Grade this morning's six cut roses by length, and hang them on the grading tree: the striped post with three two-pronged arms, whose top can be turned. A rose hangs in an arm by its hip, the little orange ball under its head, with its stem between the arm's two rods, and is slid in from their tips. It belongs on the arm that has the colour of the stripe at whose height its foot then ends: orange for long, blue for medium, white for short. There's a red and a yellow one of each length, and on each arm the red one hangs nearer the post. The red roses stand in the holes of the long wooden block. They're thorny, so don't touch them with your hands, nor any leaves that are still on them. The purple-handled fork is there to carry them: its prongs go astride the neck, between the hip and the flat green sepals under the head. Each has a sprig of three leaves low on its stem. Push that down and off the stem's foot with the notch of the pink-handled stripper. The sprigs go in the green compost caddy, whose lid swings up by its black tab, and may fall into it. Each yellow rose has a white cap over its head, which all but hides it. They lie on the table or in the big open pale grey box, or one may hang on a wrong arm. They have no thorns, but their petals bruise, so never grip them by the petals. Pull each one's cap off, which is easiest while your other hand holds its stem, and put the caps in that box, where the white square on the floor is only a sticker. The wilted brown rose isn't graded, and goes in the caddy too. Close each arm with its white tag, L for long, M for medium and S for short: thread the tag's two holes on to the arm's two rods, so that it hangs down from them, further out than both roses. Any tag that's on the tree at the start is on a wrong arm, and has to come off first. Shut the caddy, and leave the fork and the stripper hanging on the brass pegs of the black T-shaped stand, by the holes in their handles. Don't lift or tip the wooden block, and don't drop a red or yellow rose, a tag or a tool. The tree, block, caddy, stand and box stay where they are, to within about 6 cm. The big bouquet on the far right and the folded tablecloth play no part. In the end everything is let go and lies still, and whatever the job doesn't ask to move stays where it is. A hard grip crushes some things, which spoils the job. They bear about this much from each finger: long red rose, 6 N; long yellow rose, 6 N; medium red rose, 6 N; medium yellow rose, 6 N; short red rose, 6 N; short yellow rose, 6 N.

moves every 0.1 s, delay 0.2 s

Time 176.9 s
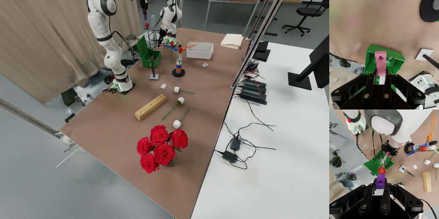C553 R448592604495600496550499414030e392551510 L473670607460591497503498400028e510550713

L488543498502501504490
L488540498502500504490
L488536498502500504490
L496526498502500504490
L504517499501500503490
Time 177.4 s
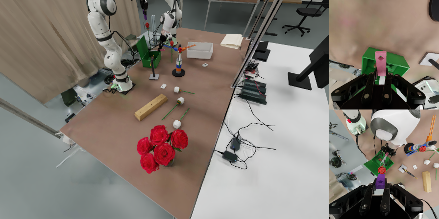C553 R448592604495600496550499413030e392551510 L473683607459591497503499400028e514551703

L512510499501500503490
L519506499
L523501500
L524497502502500503490
L518495504502501503490
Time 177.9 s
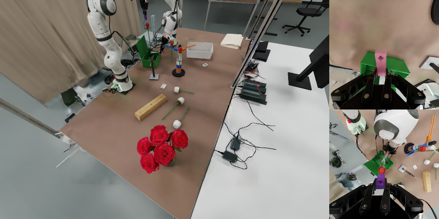C553 R448592604495600496550499413030e392551510 L478687606459591497503498400028e517552699

L513493505502501502490
L505493505
L499494505
L497495505
L497497505
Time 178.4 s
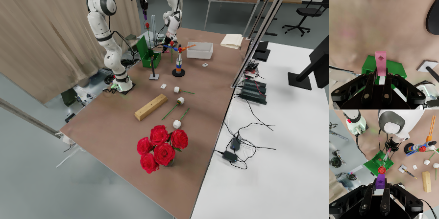C553 R448592604495600496550499414030e392551510 L486686606458591497504498400028e518552700

L497498505
L496498505
L496498505
L496498505
L497498505
L497498505
L497498504
L498498503
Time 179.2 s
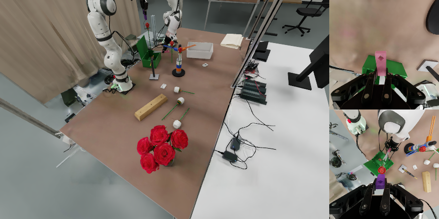C553 R448592604495600496550499414030e392551510 L486686606458590497504499400028e517551700

L498498503
L498498503
L498498503
L499498502
L499498501
hold
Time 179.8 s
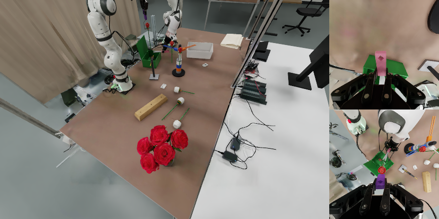C553 R448592604495600496550499414030e392551510 L485686607457590498503500400028e517551700

L498500499
L498500499
L498500499
R495500496500499500490 L501496501501501498490
R492500491 L503492502501502496490
R484500477500498500490 L512482505503506489490
R478499464499497498490 L519473507505508482490
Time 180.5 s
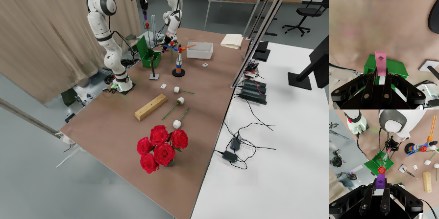C553 R447592605494600496551500414030e390551509 L485685608457590499502500400028e517551702

R471498450499497496490 L525466502505511471490
R464498440498498494490 L528463496503514463490
R459498436498498494490 L522470482497517459490
R456499435498498495490 L514478471493519458490
R460501442498498496490 L504489460488520463490
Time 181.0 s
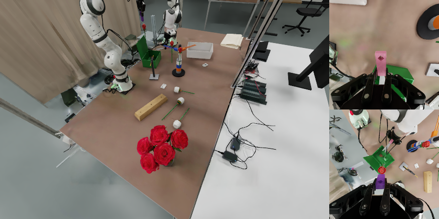C553 R440592594492600498556503417030e374552507 L495676610488599509486507401028e513550708

R465502450499498497490 L496498452486522468490
R474503463 L485507444484524473490
R480503472 L475514437483526478490
R487502481 L463521433483528483490
R490501487 L454524433483529487490
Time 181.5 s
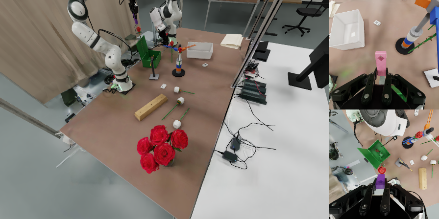C553 R428591578497600496558498418030e352557501 L502668598542590486460505408028e511551706

R492500491 L448527436483531491490
R493499493 L445527440484532493490
R493499493 L441527446484535495490
R493498494 L437527450484538496490
R493498494 L434528460485540497490
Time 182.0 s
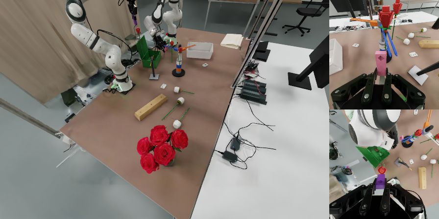C553 R427592576498600496558498418030e349558500 L492670577551568447428500431028e516555690

R493498494 L433530469486542498490
R493498494 L438531484489541499490
R493498494 L443532497492540500490
R493498494 L453530508496535501490
R494499495 L461528515499531501490
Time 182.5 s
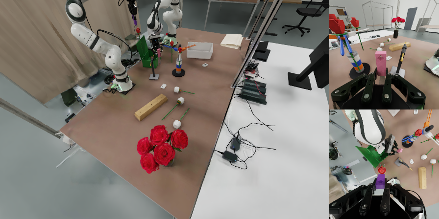C553 R427592575497600496558498418030e349558500 L475673561521545413403500476028e518560680

R497500497 L470524513502523502490
R498500498 L477522509503516503490
R499500498 L480520500505510504490
R499500498 L481521494506507505490e516516477
R499500498 L481522491506505506490e517518474
